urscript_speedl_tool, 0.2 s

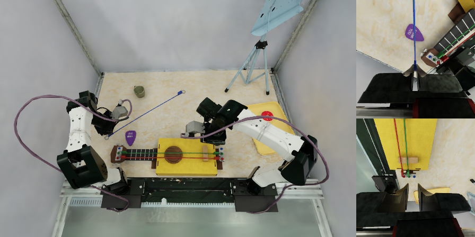R 130 778 325, -20 98 1, 3 0 100, 25. L -360 806 392, 26 95 16, 59 -2 -81, 6. Camera 960, -4 87 50, 100 4 0

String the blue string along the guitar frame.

speedl(in_tool([0.000, 0.000, 0.000, 0.00, 0.00, 0.00]), a=5) # right
rq_move(181) # right
speedl(in_tool([0.025, 0.067, 0.018, -0.24, 0.05, 0.66]), a=5) # left
rq_move(255) # left
